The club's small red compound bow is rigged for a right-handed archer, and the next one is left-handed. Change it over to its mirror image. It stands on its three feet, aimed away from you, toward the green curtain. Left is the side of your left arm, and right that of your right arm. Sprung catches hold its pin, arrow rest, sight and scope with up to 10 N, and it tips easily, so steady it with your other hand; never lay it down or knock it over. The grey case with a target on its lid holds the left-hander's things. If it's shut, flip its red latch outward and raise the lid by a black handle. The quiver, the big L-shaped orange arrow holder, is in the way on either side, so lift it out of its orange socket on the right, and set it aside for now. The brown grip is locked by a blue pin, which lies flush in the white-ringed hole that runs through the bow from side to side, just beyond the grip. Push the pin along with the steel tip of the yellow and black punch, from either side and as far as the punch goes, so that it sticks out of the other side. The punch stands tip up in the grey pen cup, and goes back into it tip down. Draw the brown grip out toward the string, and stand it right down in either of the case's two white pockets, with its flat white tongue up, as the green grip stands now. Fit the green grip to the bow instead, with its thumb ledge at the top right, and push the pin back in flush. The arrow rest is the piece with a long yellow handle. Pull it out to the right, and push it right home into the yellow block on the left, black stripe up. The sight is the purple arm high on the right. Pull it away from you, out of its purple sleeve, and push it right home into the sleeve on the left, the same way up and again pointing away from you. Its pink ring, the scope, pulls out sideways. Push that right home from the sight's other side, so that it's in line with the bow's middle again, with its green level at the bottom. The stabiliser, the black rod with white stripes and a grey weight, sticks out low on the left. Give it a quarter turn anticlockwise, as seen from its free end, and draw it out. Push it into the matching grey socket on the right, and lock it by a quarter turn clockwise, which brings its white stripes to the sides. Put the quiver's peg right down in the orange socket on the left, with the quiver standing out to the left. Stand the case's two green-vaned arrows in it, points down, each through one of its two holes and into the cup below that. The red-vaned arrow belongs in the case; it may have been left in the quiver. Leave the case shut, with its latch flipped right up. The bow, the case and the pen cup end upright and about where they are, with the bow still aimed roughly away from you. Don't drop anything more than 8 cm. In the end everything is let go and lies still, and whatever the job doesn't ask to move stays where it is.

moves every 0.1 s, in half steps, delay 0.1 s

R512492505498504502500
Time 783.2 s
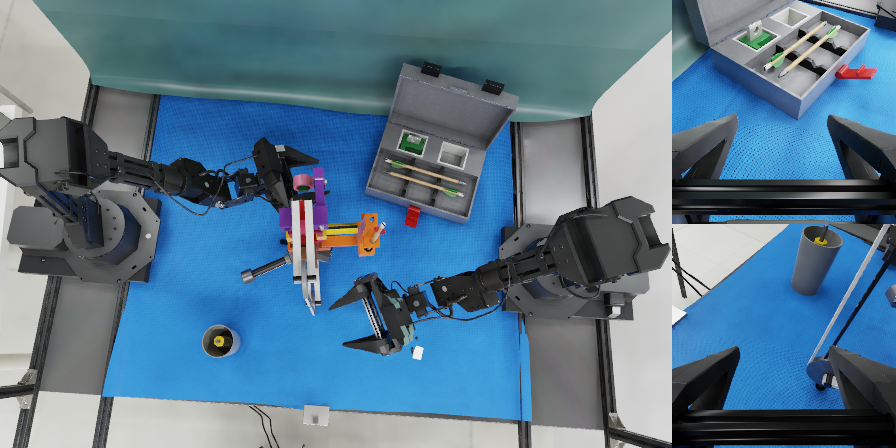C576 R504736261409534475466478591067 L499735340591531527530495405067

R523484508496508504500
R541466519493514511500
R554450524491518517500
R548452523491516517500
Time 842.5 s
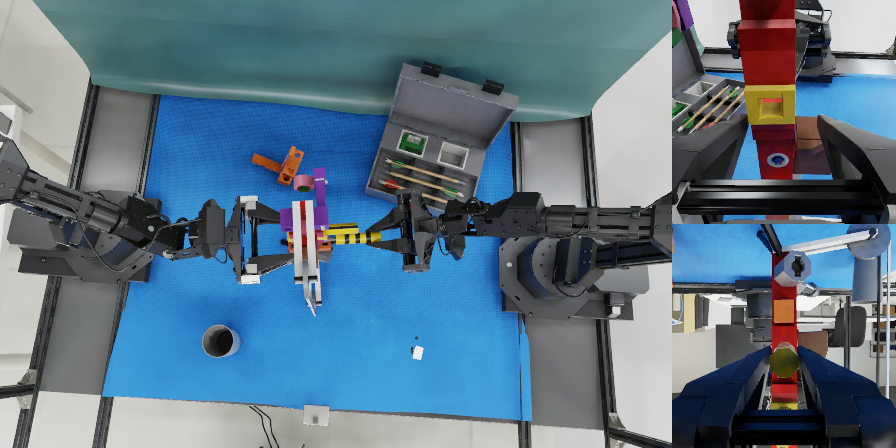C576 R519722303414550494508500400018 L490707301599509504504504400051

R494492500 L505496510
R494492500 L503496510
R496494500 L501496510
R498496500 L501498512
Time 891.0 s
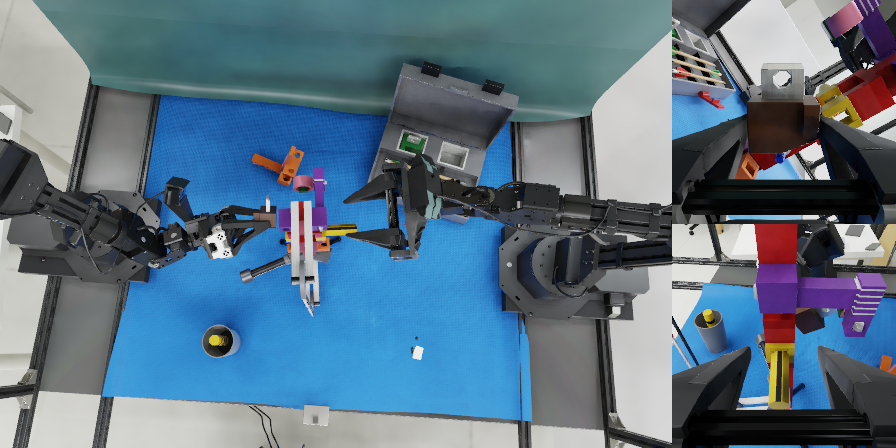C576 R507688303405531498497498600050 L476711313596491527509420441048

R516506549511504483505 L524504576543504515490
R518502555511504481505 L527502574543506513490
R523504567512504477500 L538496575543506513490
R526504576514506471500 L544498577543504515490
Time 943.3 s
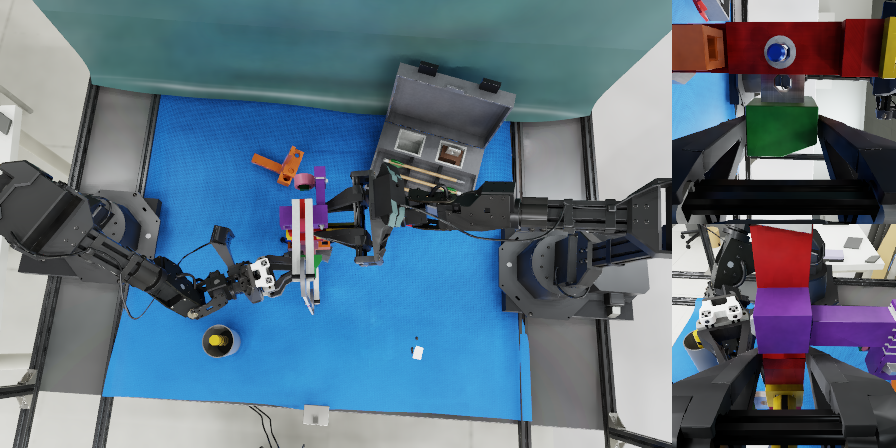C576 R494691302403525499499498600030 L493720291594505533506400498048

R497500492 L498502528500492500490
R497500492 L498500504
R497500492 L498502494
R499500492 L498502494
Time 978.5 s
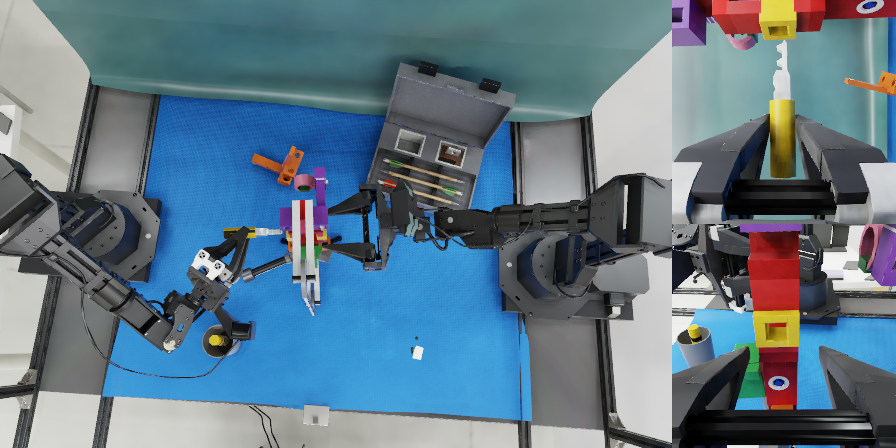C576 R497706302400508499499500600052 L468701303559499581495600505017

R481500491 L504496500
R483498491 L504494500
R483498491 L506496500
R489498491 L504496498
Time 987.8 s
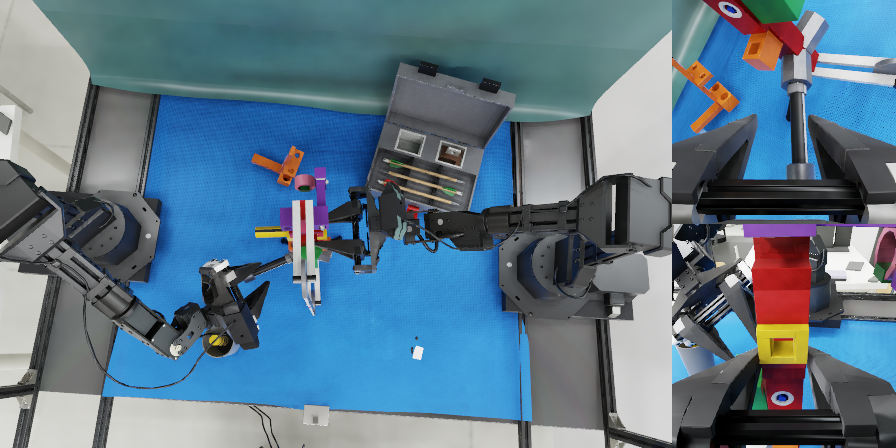C576 R493706301400509498498499600030 L471729289562551560530555422037

L485528509479496493500
L486522507482498495500
L490514507486498495500
L490512507488498497500
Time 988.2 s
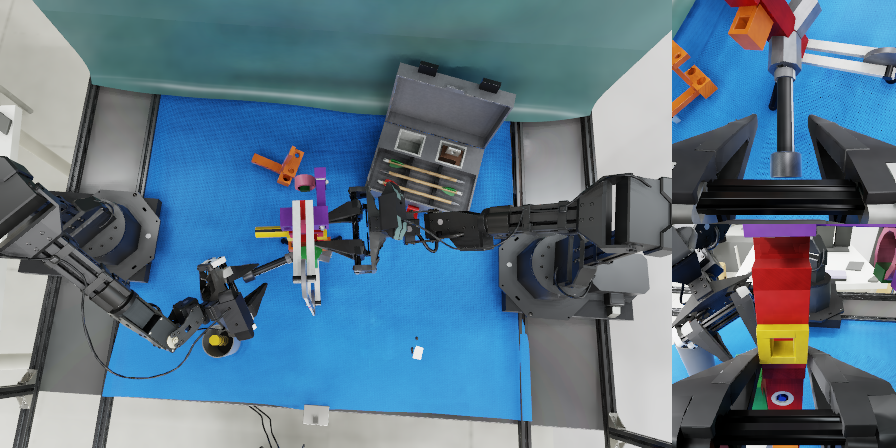C576 R493706301400509498498499600030 L469734289563555555533544417037

L491512509490498497500
L491514509488498497500
L491514509488498497500
L493510509490498497500
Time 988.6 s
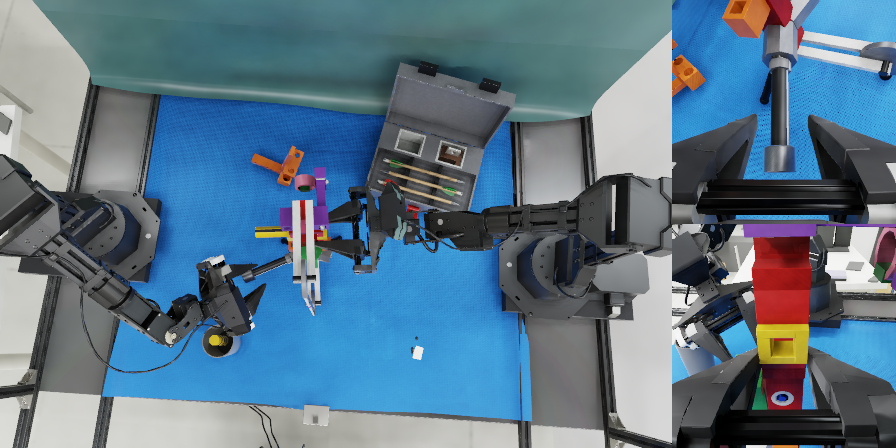C576 R493706301400509498498499600030 L468737290564557551535538414037

L494504506
L494500506
L494498506
L494498506
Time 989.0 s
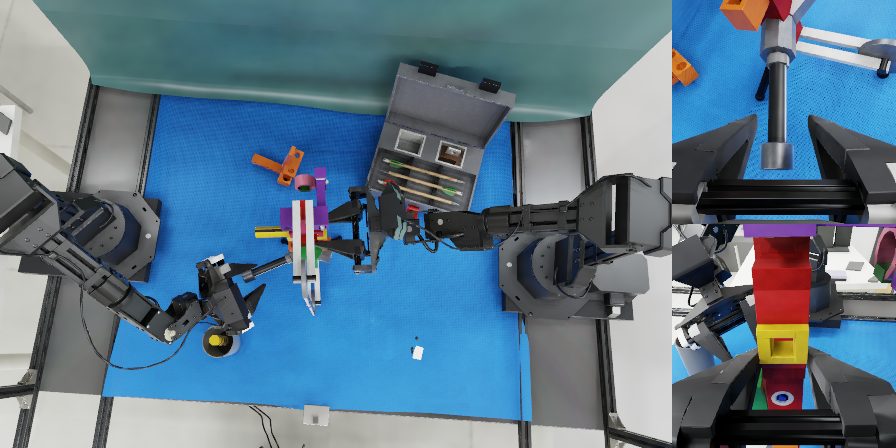C576 R493706301400509498498499600030 L467738290564558550535535413037

L496498506
L496500506
L498500504
hold
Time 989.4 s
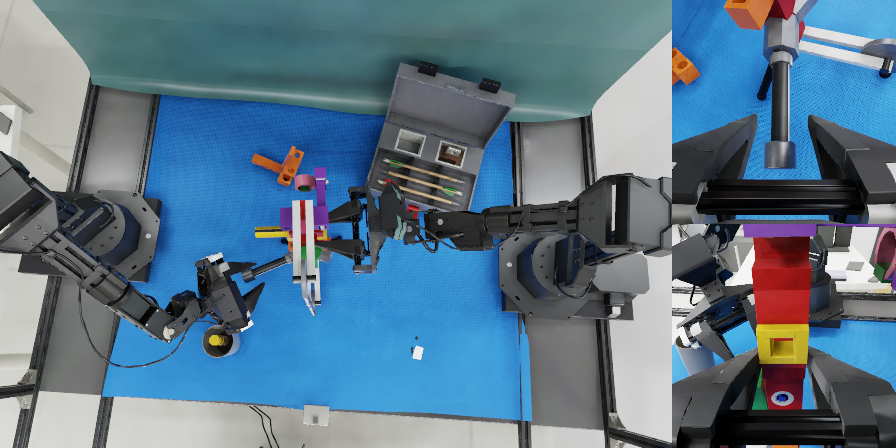C576 R493706301400509498498499600030 L467738290564558550536535413037

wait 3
L507508508
L513514513
L517518515
L517522517
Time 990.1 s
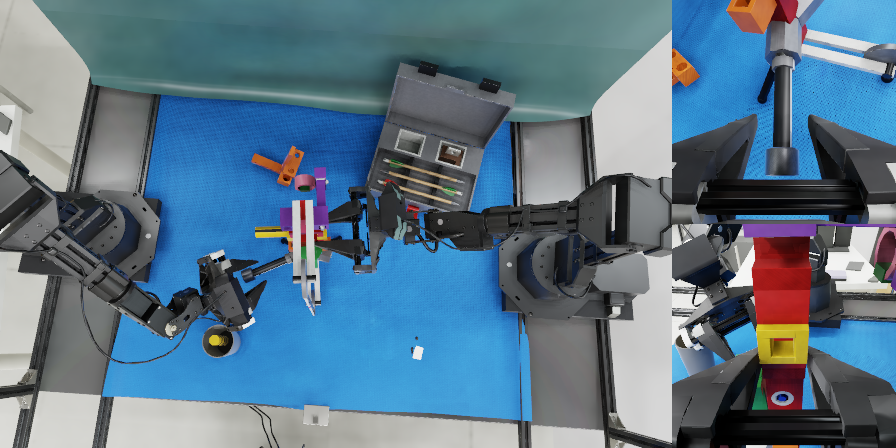C576 R493706301400509498498499600030 L468738292565558549536533413037

L515524513504500504500
L511524513504500506500
L509518507
L508516503
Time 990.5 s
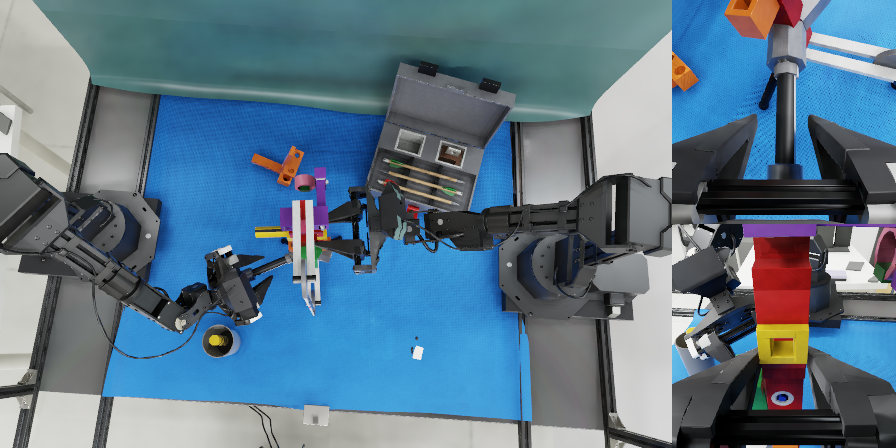C576 R493706301400509498498499600030 L471740294564559550536534413037

L510516505
L510516505
L510514505
L506512502
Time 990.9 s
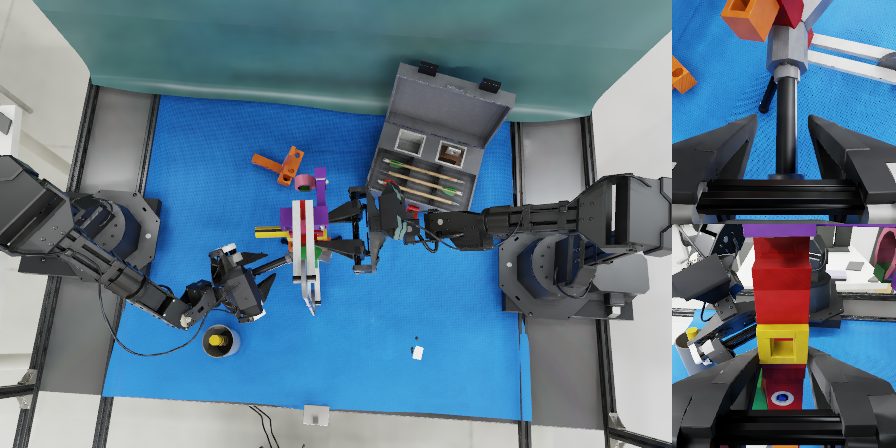C576 R493706301400509498498499600030 L472742296564559550536535413037

L504510500
L502508498
L502508498
L502508498
L502508498
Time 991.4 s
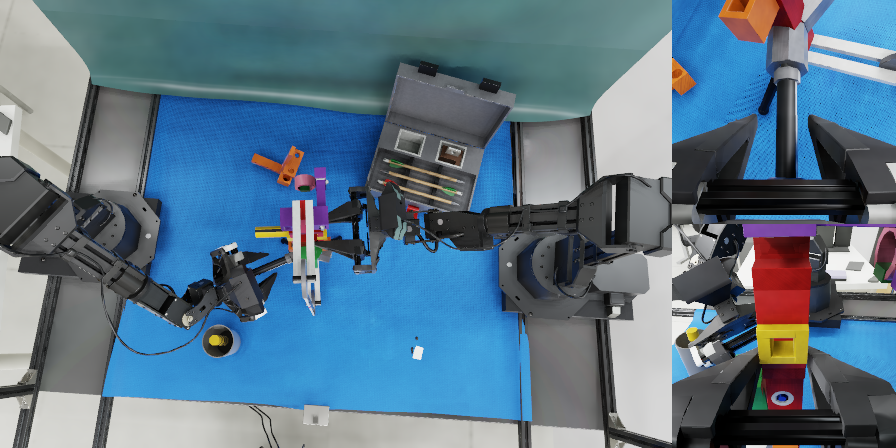C576 R493706301400509498498499600030 L472742296564559550536535413037

L502504498
L502502498
L504500498
L504500496
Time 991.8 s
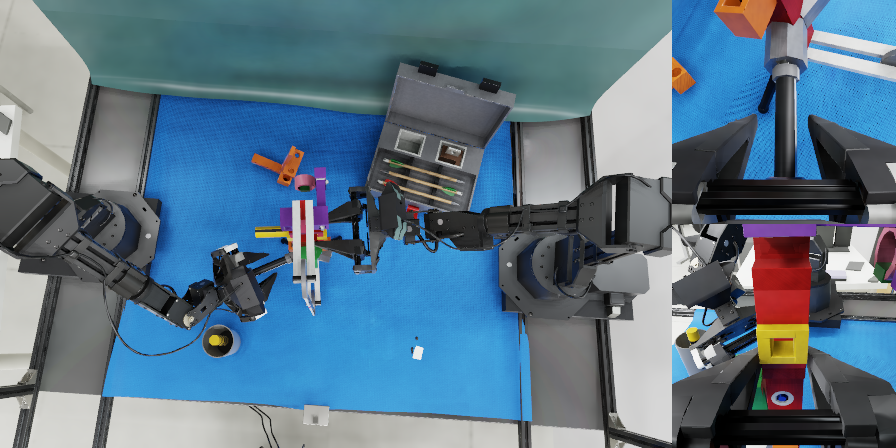C576 R493706301400509498498499600030 L472743296563559550535536414037

hold
hold
hold
hold
L500500500500500500463
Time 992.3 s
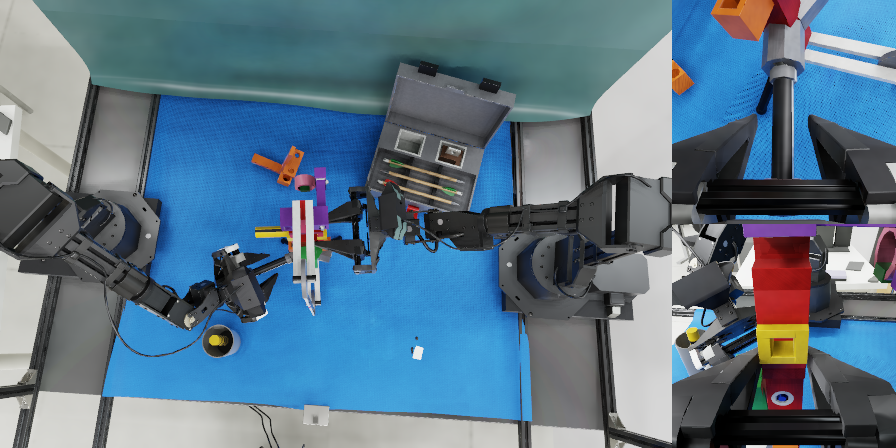C576 R493706301400509498498499600030 L473743296563559550535536414037

L500500502500500500463
L500500500500500500477
L498500500500500500485
L498500502500500500485
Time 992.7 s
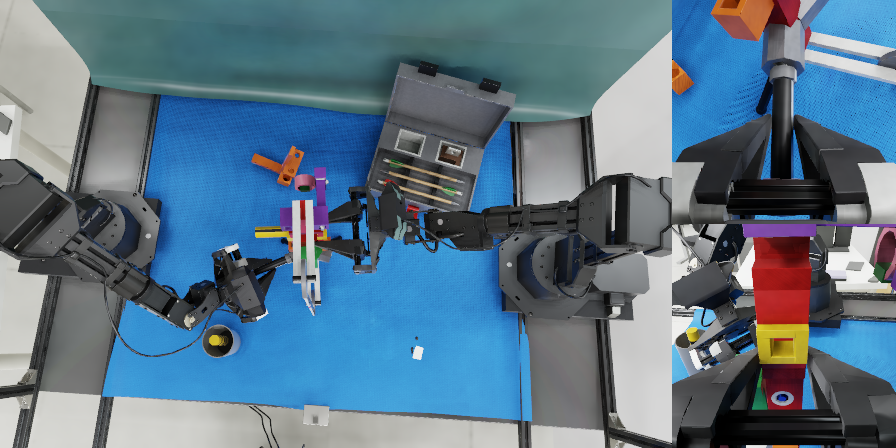C576 R493706301400509498498499600030 L473743296563559550536535414016

L498500500500500500485
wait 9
L500498500486500497490
L500496500469502492490
L500496500459502487490
L500496500459502485490
L502496500459500483490
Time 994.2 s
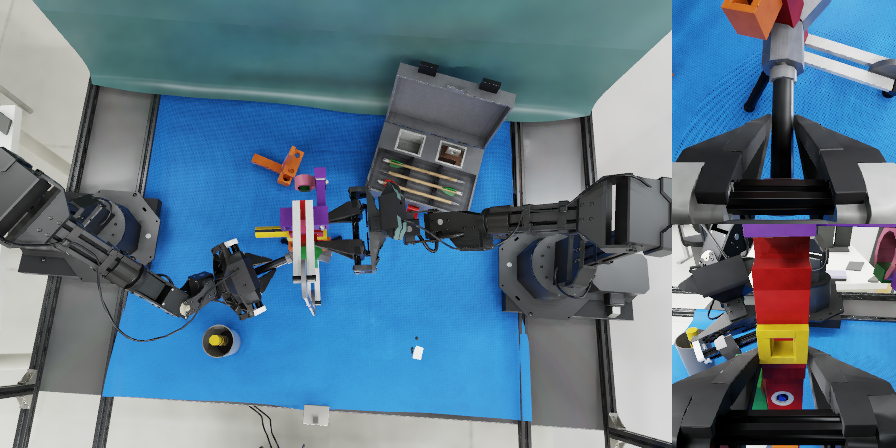C576 R493706301400509498498499600030 L473744296567563539537518409015

L500498500461500483490
L500498500461502483490
L500498502461504485490
L500496502461504485490
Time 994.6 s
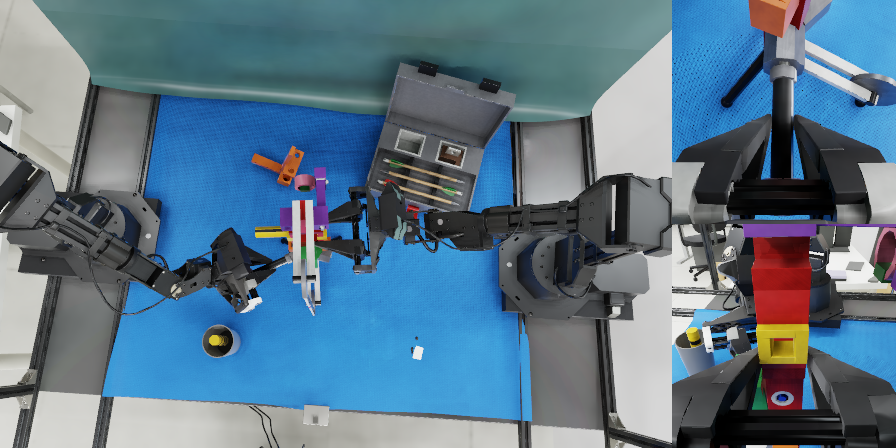C576 R493706301400509498498499600030 L473744295574564523538489408015

L500498500463502485490
L500498502465502485490
L500498502465504485490
L500498502465504483490
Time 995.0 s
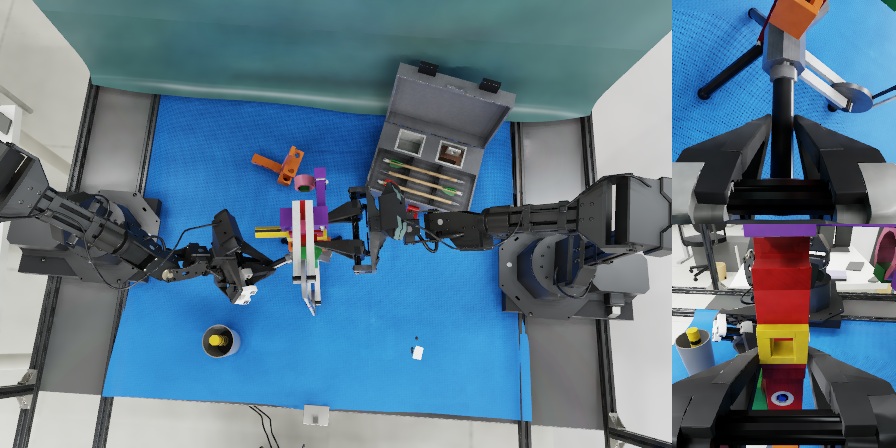C576 R493706301400509498498499600030 L473744295580560507536462415015

L500498502467504482490
L500498502467504482490
L502498502467504482490
L502500502467504482490
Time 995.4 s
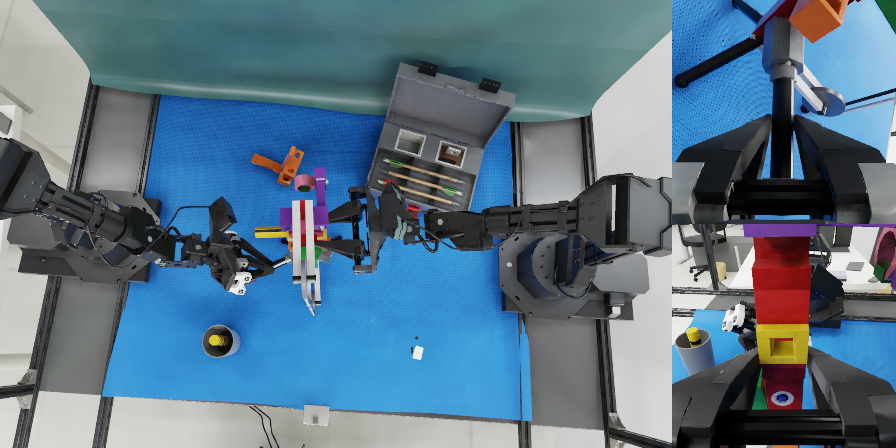C576 R493706301400508498498499600030 L473744294586551493532437429015

L502500504468502480490
L500500502466502480490
L500500502464502481490
L500498502464502481490
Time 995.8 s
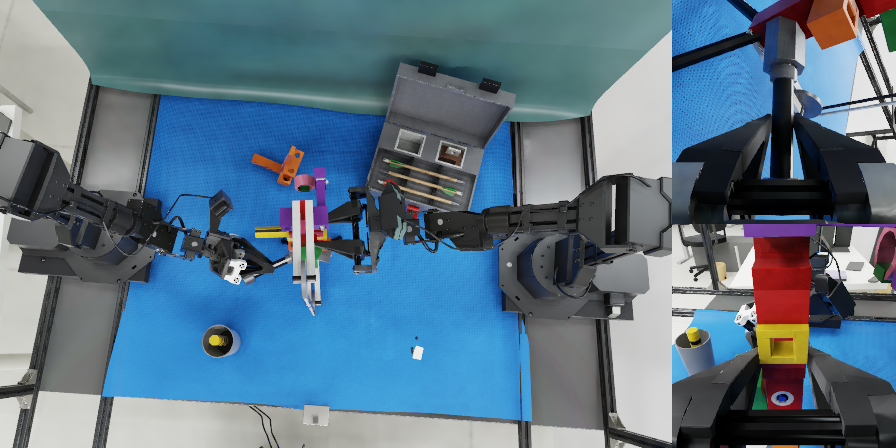C576 R493706301400508498498499600030 L473744294590539482524419446015

L500498502464500481490
L500498502463500483490
L500498502462500481490
L500500502477500488490
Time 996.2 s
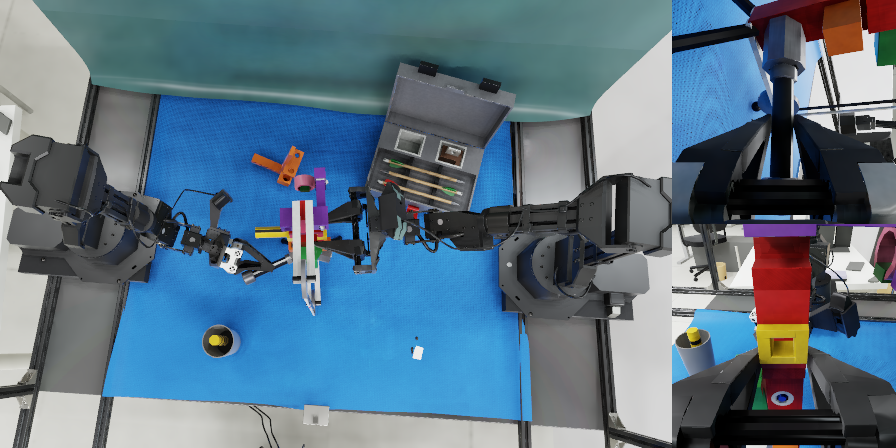C576 R493706301400508498498499600030 L474744293594524474515406468015

L500498502491500493490
hold
hold
hold
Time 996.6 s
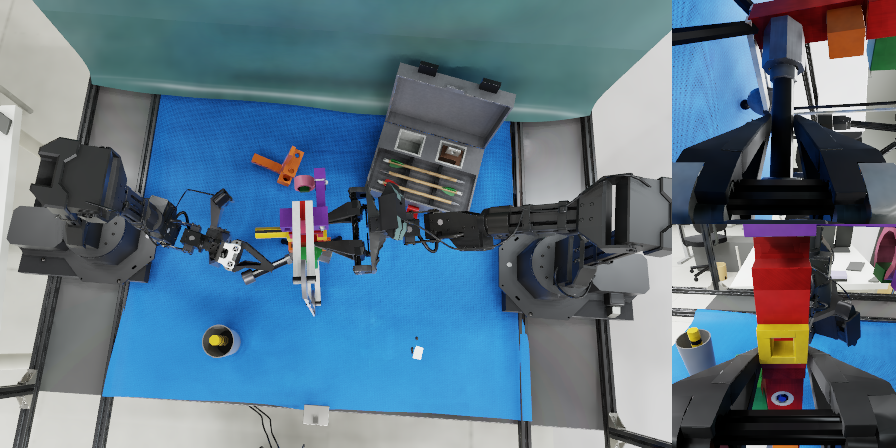C576 R493706301400508498498499600030 L474744293594518472511404475015

hold
L496500500502502500490
L492500499502504502490
L488500497
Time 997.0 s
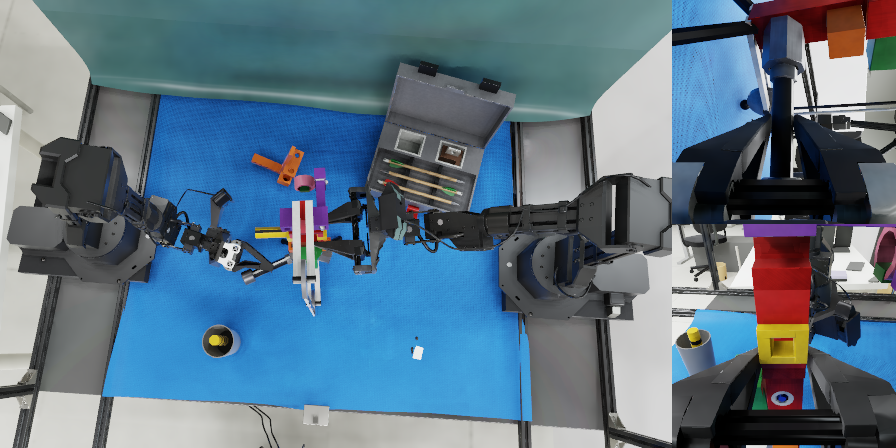C576 R493706301400508498498499600030 L474744293594518471511404475015

L486500497
L484500495
L481500493
L477498492
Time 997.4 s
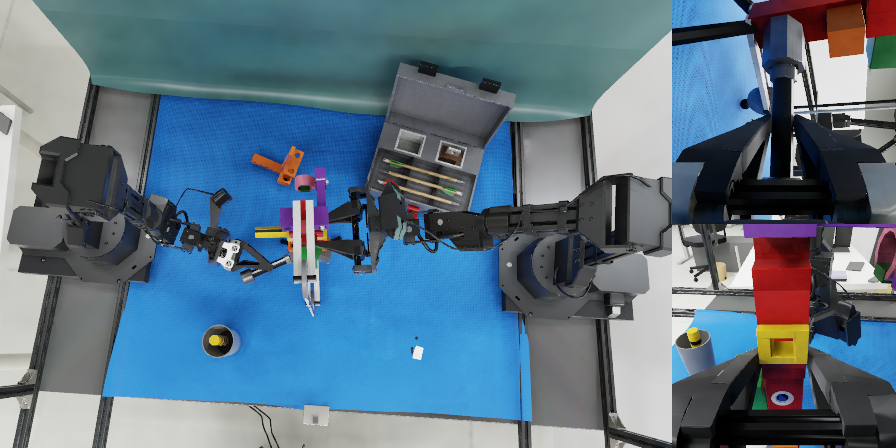C576 R493706301400508498498499600030 L473744293594518471510404475015

L473500490
L477500490
R502504500 L475502488
R502504500 L471504486502504504490
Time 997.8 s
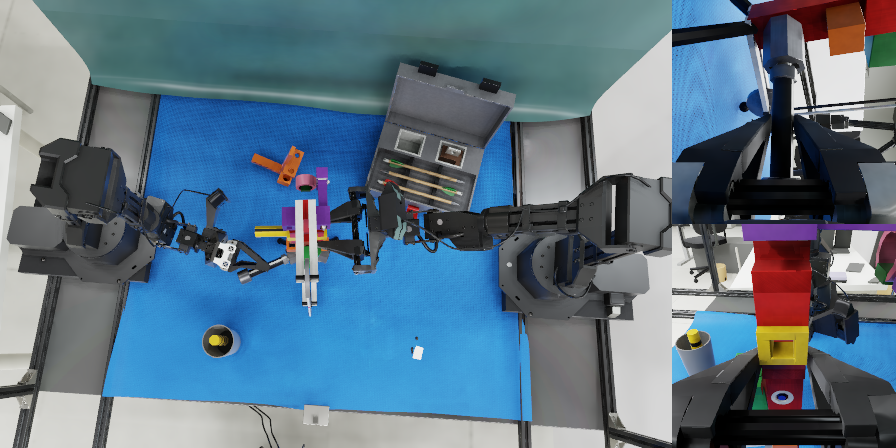C576 R493706301400508498498499600030 L472744293594517472510404475015

R502504500 L471504486502504504490
R502506500 L471504484502506504490
R502504502 L467506482502506506490
R502506502 L500500500500500500490
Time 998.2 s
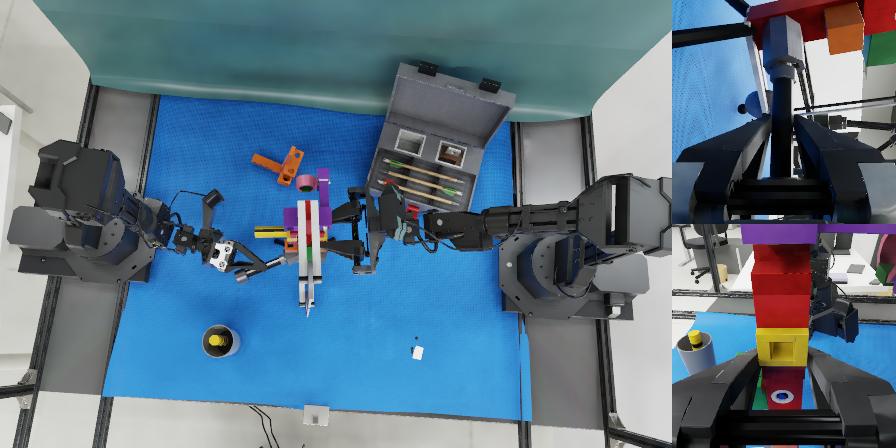C576 R493706300400508497497499600030 L470743293595516473509404475015

R502506504 L500500500
R504506504 L498502498
R502506504 L498502496
R504506504 L498502496
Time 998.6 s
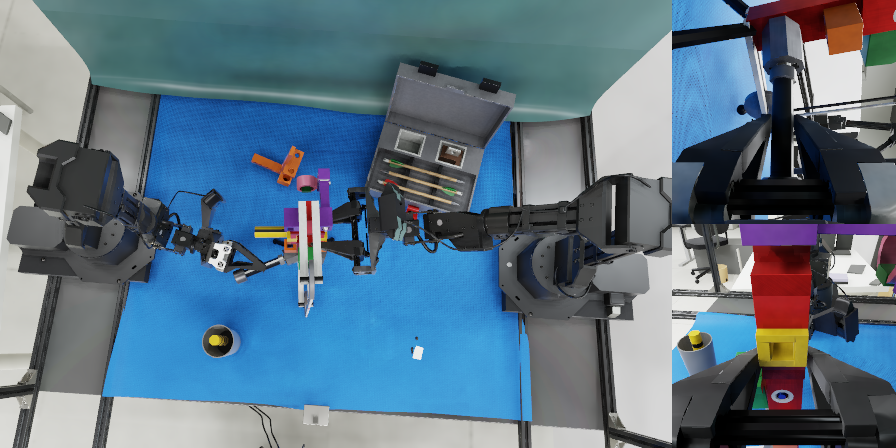C576 R493706300400508497497499600030 L470743293595516473509404475015

R502506504 L502504498
R502506504 L506506498502500502490
R502506506 L510510499
R502506504 L514512499504498502490
R502502504 L512510501
R502502504 L510508499
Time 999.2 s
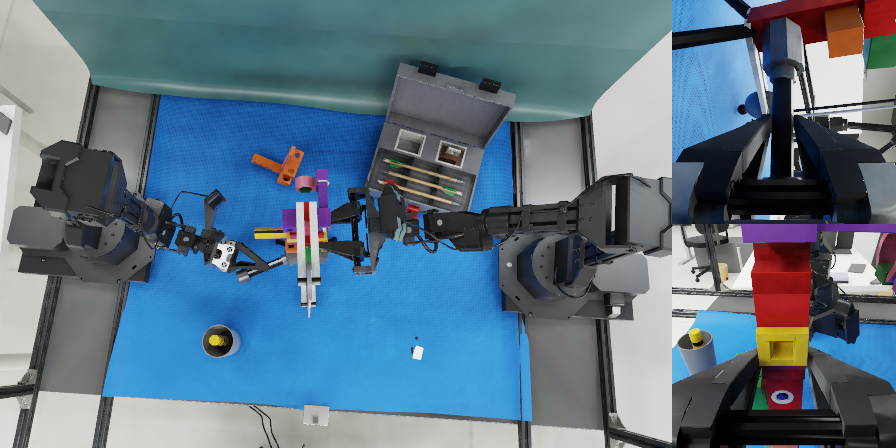C576 R493706300400508497497499600030 L472743293595516473510404475015

L510508497
L508506497
L504506498
L502504500
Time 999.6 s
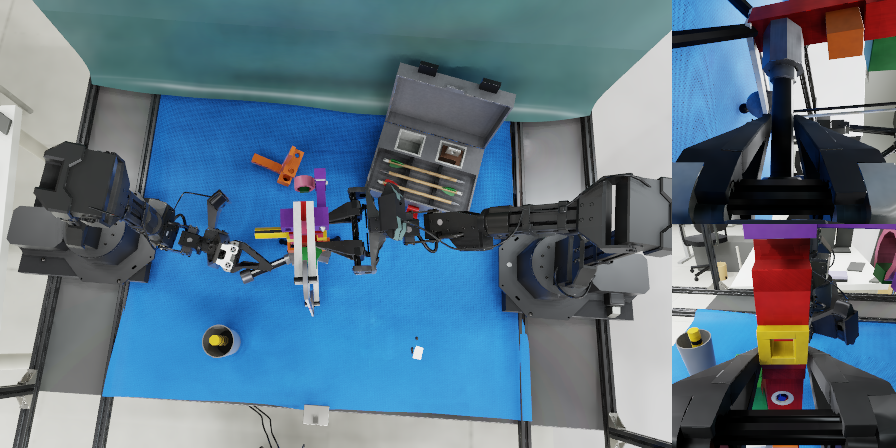C576 R493706300400508497497499600030 L473744293595517474510404475015

L500504498
L500504498
L500504498
hold
hold
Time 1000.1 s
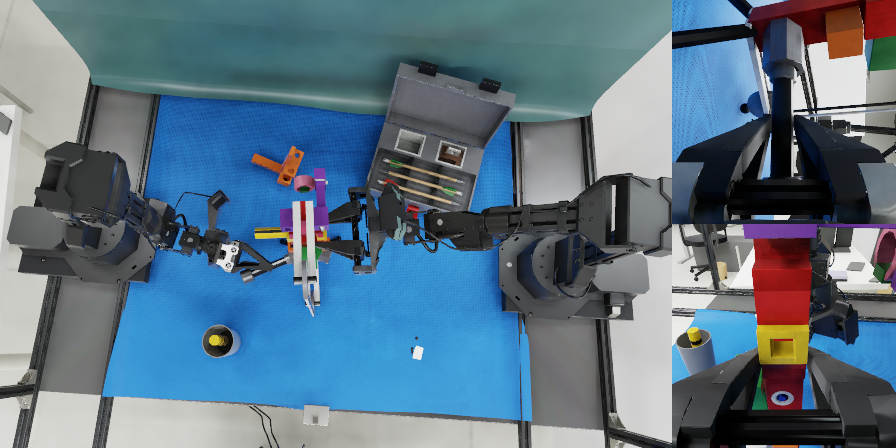C576 R493706300400509498497499600030 L473744293595517474510404474015

L498502498506500506490
L496502496513500507490
L496500496510500505490
L496502496
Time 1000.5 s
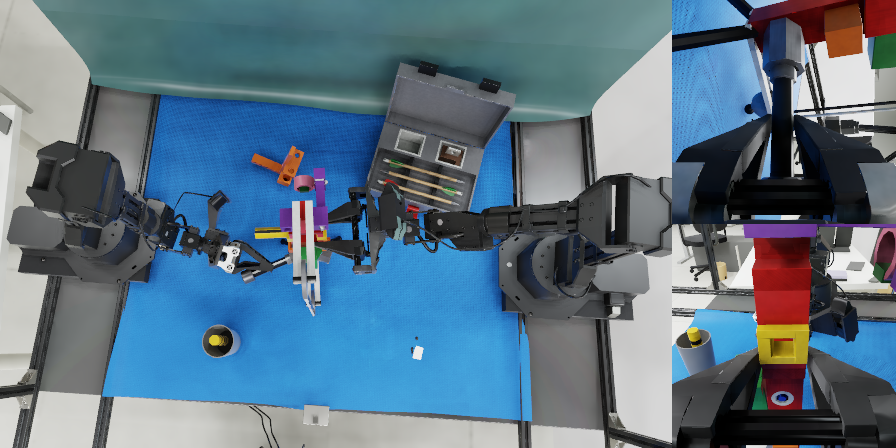C576 R493706301400509498498499600030 L473744293595519475511405470015

L492500497
L490500495
L485500493
L483500491
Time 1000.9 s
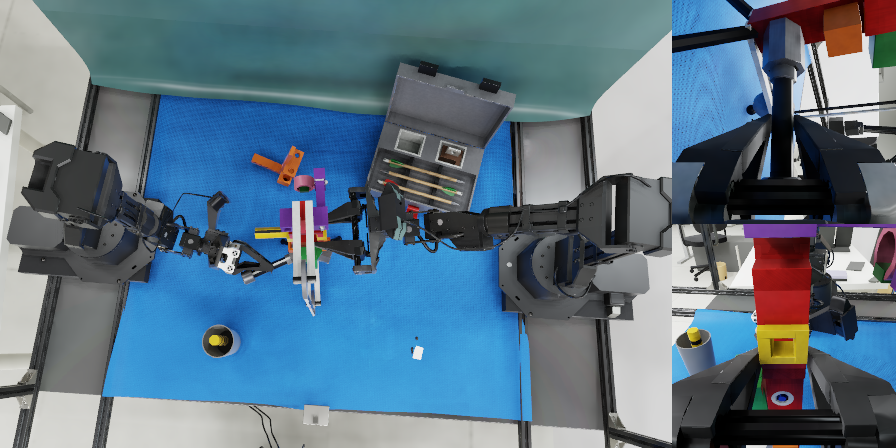C576 R493706301400509498498499600030 L473744293595520476512406468015

L479500489
L479500489
L477500490
L475500488
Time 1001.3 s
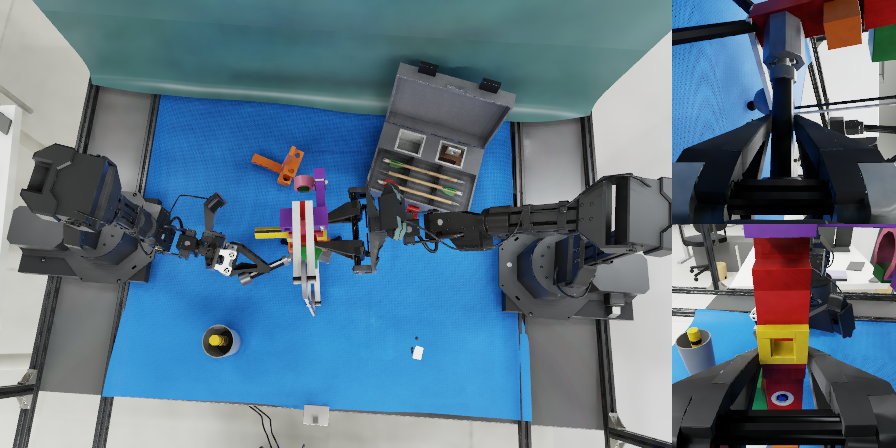C576 R493706301400509498498499600030 L472744293595520476512406468015

L475500488
L475498488
L479498491
L477498492
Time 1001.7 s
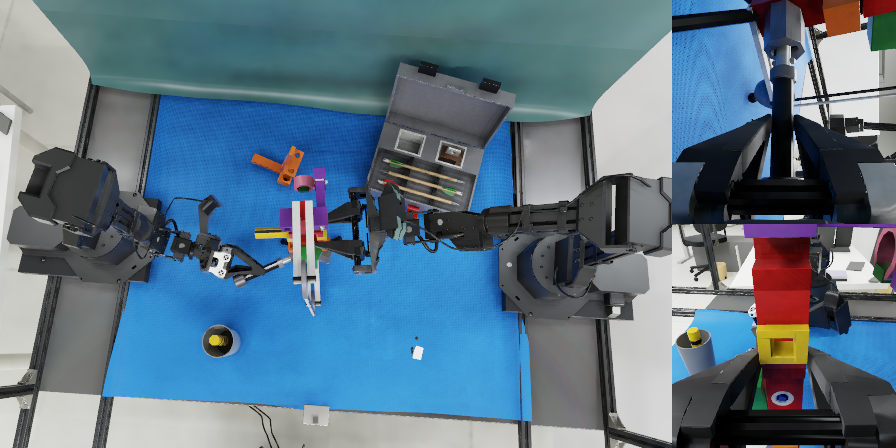C576 R493706301400509498498499600030 L469744291595520477512406468015

L477498490
L479496491
L482496495
L480496499
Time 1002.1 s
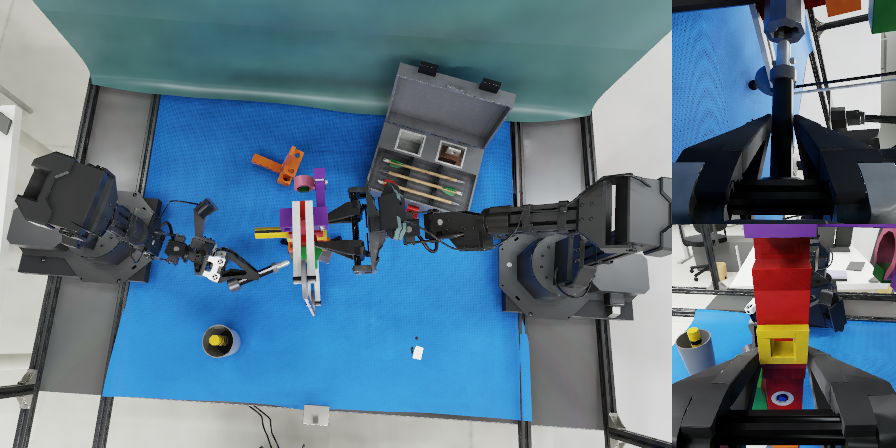C576 R493706301400509498498499600030 L466745289594521475512406468015

L482496499
L482496497
L480498499
L484498497
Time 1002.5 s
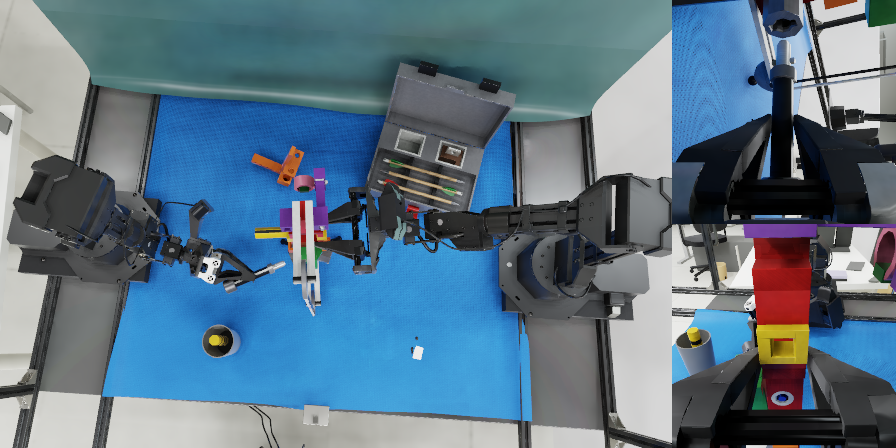C576 R493706301400509498498499600030 L464744288595521475512406467015

L488498501
L492500505
L492500507
L492500505
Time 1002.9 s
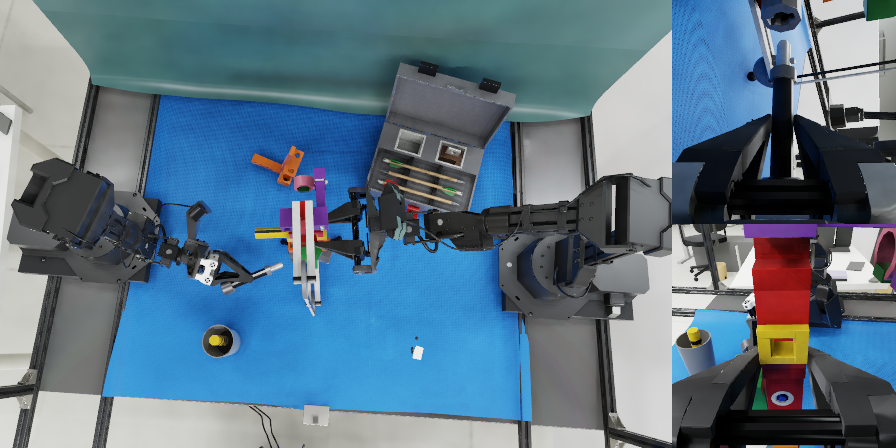C576 R493706301400509498498499600030 L463744288595520475511406467015

L494500502
L496500504
L498500504
hold
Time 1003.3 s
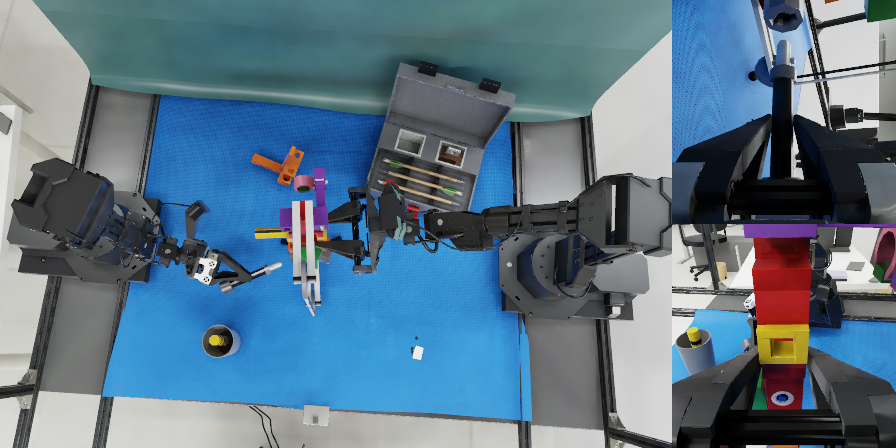C576 R493706301400509498498499600030 L463744288595521475512406468015

hold
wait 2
R500500500498500500521 L500484494502502496490
R500500500498500500521 L497466486503504490490
R500502500500500500518 L499438488509506479490
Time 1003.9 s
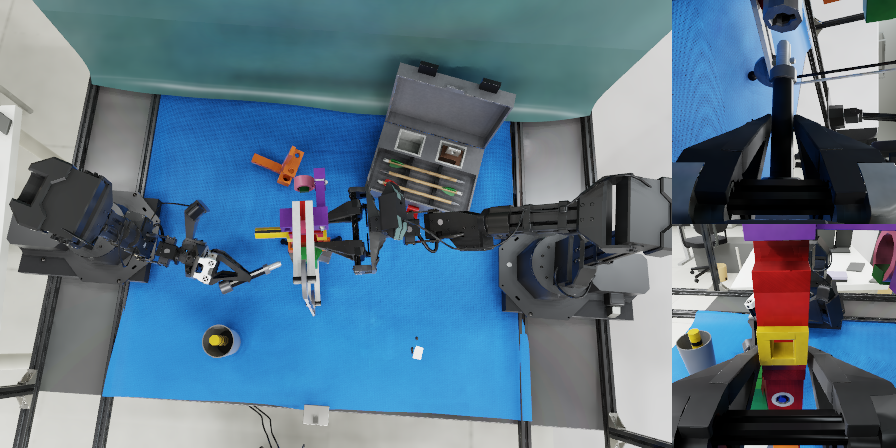C576 R493705301400507498498500600039 L463743288595520475511406468015

R498516500 L502422494512508473490
R498518500 L504428502510504475490
R498518500 L510440529511496479490
R498516498 L516446551513492479490
